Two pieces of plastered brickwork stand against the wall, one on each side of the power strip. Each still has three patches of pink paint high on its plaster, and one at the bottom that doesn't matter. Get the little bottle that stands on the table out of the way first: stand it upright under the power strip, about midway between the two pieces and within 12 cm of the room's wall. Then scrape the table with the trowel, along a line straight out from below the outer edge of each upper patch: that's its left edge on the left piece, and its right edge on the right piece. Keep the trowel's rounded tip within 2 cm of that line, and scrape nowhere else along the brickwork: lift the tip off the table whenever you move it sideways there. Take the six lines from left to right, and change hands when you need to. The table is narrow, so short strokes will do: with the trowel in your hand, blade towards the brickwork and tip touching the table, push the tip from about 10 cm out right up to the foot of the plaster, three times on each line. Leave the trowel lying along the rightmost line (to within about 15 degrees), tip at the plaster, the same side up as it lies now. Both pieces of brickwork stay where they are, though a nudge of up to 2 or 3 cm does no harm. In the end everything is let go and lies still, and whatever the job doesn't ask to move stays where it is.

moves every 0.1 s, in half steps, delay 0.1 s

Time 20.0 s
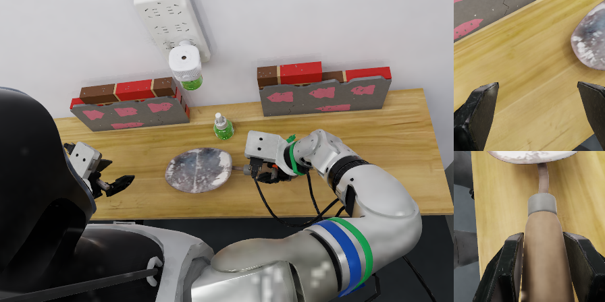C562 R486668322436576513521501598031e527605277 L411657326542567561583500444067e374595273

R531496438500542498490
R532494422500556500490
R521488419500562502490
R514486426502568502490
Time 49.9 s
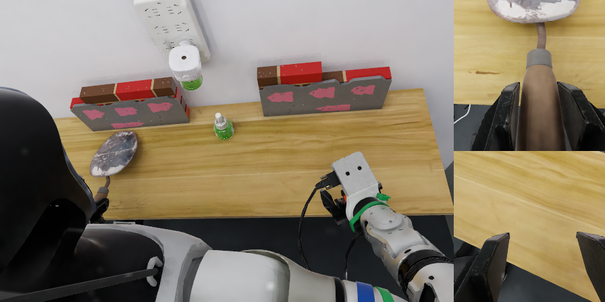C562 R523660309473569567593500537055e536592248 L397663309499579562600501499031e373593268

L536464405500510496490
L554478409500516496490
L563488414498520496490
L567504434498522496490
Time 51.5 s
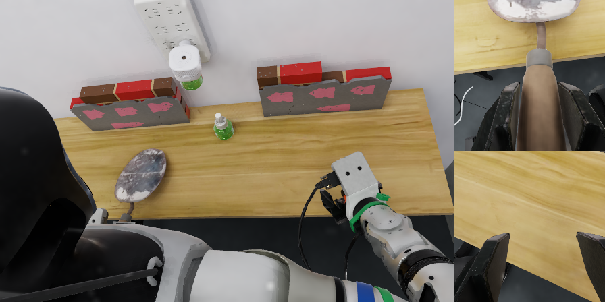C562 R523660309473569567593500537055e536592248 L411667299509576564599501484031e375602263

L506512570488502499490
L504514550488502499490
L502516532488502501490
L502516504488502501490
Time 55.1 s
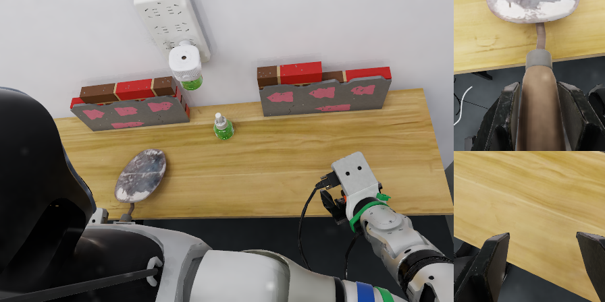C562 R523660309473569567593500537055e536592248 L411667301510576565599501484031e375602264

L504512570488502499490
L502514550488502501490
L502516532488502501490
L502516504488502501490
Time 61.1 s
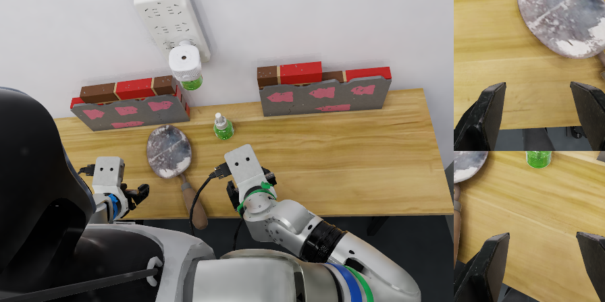C562 R473661318472569567592501538055e521619261 L414662318512577563598501481055e378605271

R384530485495496494500 L421474529521562490500
R385530483498496496500 L425474531521556492500
R401530481499496494500 L443478529517540492500
R417528481501496494500 L452482521514526496500
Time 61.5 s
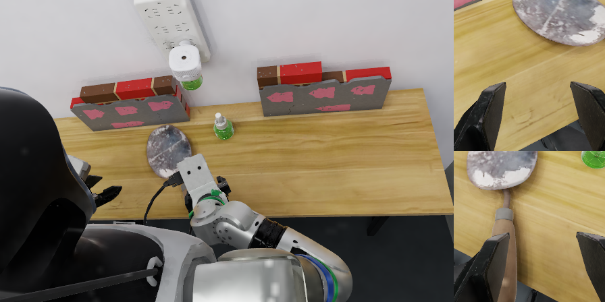C562 R456666316472572564592502539055e507628266 L403659320536571561587497451055e373592269

R436516487 L472486515510512499500
R453508491 L479490512506504503500
R469498495504496502500 L485492512504500504500
R478492498504496504500 L485492512
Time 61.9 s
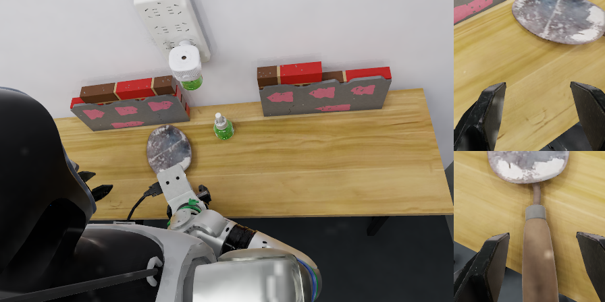C562 R447670314474573564592499538055e498630266 L400658321543567560583497444055e373591269

R484490500504496504500 L485492512505498506500
R484490498504496502500 L487492511504498504500
R484490498504496502500 L489494509
R483490496504494504500 L492498505
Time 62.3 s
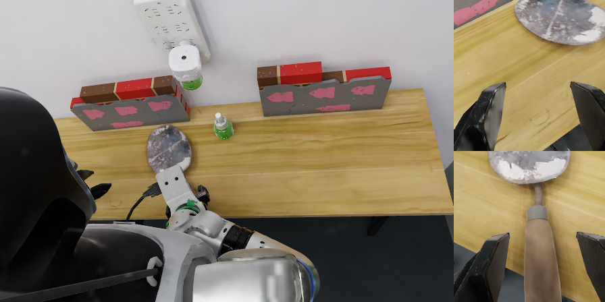C562 R447671314474572564592499538055e497630266 L399657322543567561583499444055e373591269

R488492497 L496498502
R490492499
R494494501
R498498500
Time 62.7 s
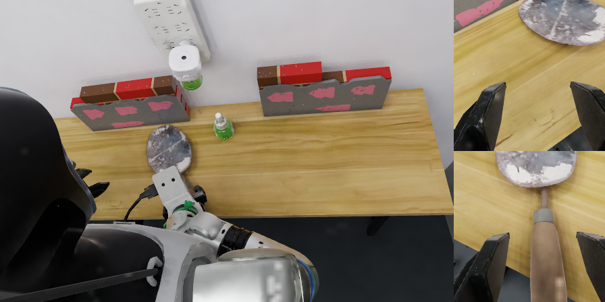C562 R445670314473571565592499540055e497630266 L399657323542567561583500444055e373591269

hold
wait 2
R500508502
R502518502
R507536505
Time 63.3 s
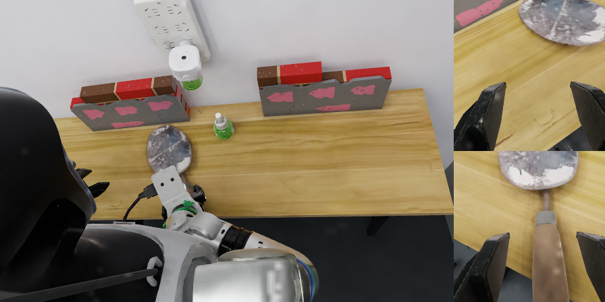C562 R445670314472570565592499540055e497630266 L399657323542567561583500444055e373591269

R507548505498500498500
R507550505
R505546506
R504532504
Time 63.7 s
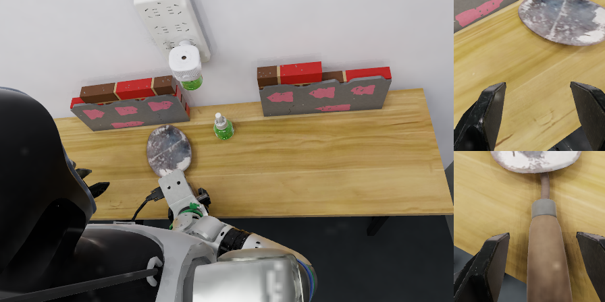C562 R446677314472571564591499540055e496630266 L399657323542567561583500444055e373591269

R504522504
R502510502
R500504500
hold
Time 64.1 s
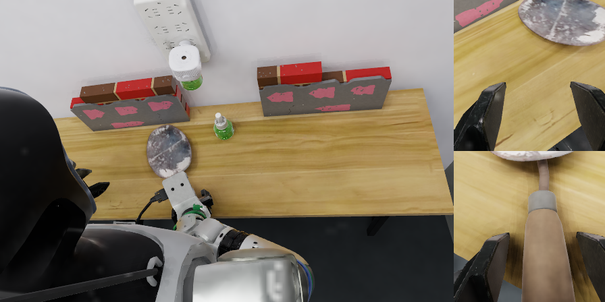C562 R446680315472571564592499540055e495630266 L399657323542567561583500444055e373591269

hold
R500502500500500500460
R500502500500500500460
R502502500500500498460
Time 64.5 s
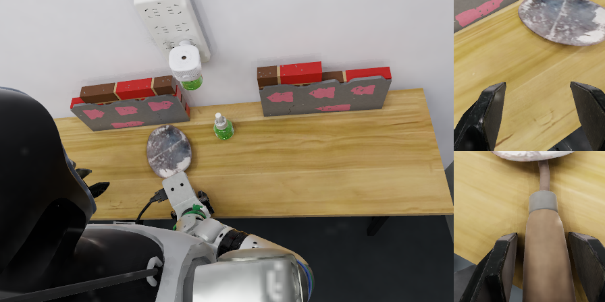C562 R446680315472571565592499540037e495630266 L399657323542567561583500444055e373591269

R502502498500500498469
R502502498498500500469
R500502498498498500469
R500496498
R502488498498500498490
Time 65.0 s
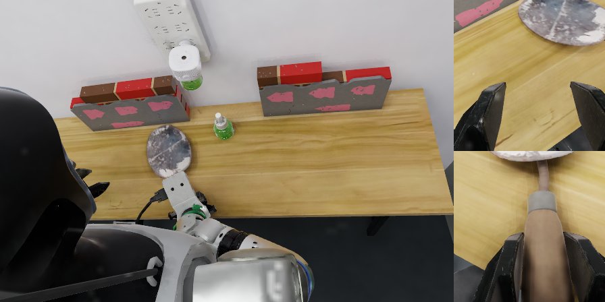C562 R446680315472571564591499541032e496630267 L399657323542567561583500444055e373591269

R502470498494500499490
R498452498492502499490
R496438496492502501490
R493432495494502503490
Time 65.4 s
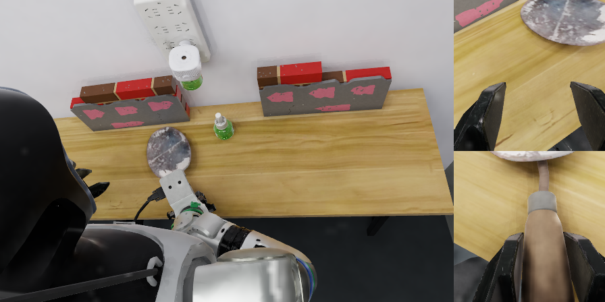C562 R447676314474575561591497541032e496630267 L399657323542567561583500444055e373591269

R493442495
R494454497
R494472503
R494482505
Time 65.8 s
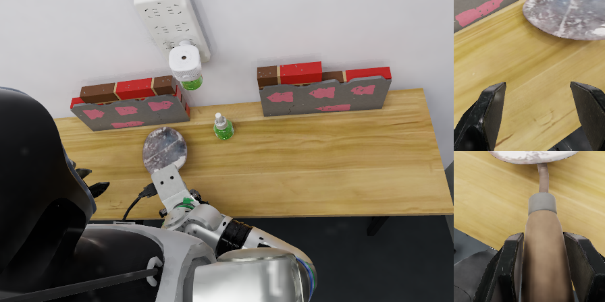C562 R446669312475577559591498542031e497630268 L399657323542567561583500444055e373591269

R494488505
R495488507
R495488507
R495488507
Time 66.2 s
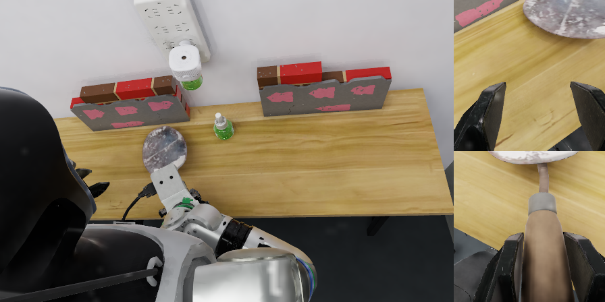C562 R447668312475577559591497542031e497630268 L399657323542567561583500444055e373591269

R494490505
R496494504
R498496502
hold
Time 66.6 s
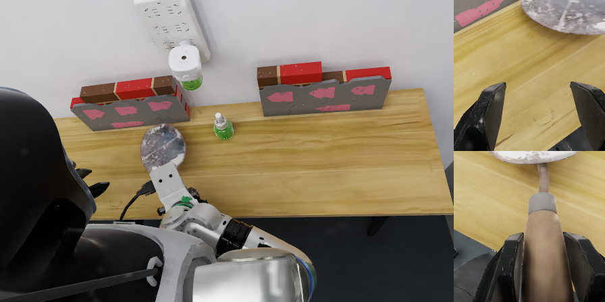C562 R446667312474576560591499541031e497630268 L399657323542567561583500444055e373591269

hold
hold
hold
R513500494500496498490
R527498491498492498490
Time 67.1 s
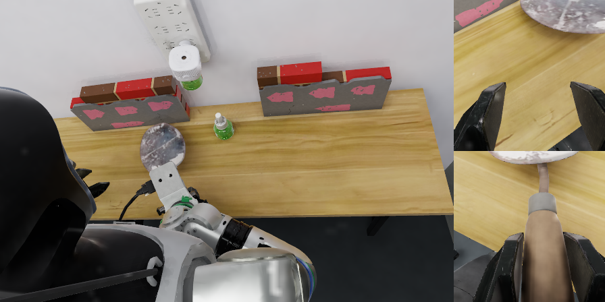C562 R446667312473575560591499541031e498629267 L399657323542567561583500444055e373591269

R556494478498484498490
R579494465498476498490
R600488457498470500490
R608484458496468504490
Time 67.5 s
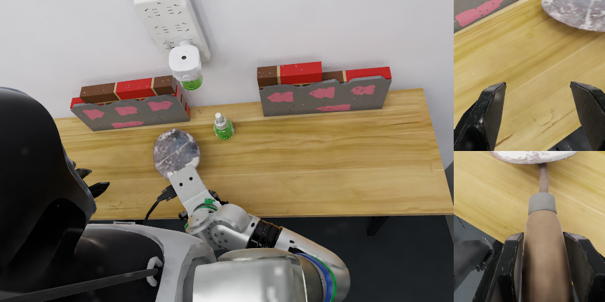C562 R459667309471577556587497549031e510625265 L399657323542567561583500444055e373591269

R617482469499474506490
R617482483501482508490
R619480499505490508490
R623484506507496505490
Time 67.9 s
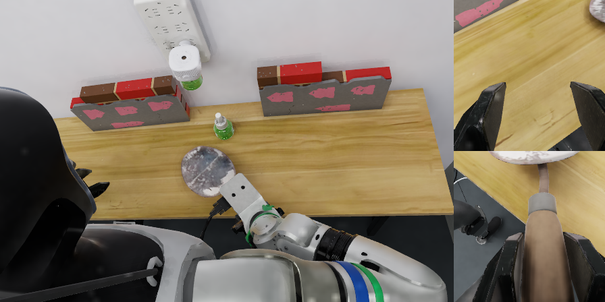C562 R481667301462580547579501561031e530608258 L399657323542567561583500444055e373591269

R627488498508510501490
R623490486508520499490
R600492463504536500490
R587490450504548496490
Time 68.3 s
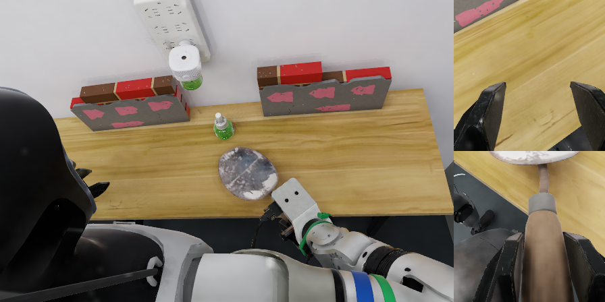C562 R502666296465579550583502555031e536593251 L399657323542567561583500444055e373591269

R567492450502558496490
R555496452501560494490
R541510467502548496490
R533526470498536496490
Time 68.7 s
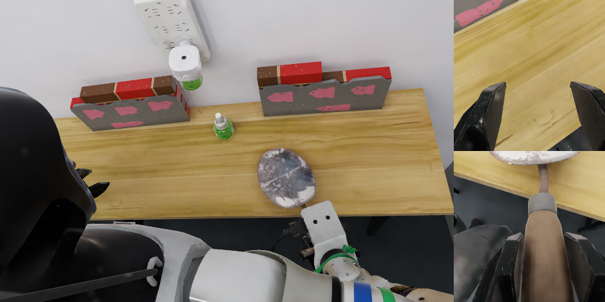C562 R511665287483579558597501526031e536589245 L399657323542567561583500444055e373591269

R526536481497520494490
R524542481495510492490
R521536486495500492490
R519528486495496492490
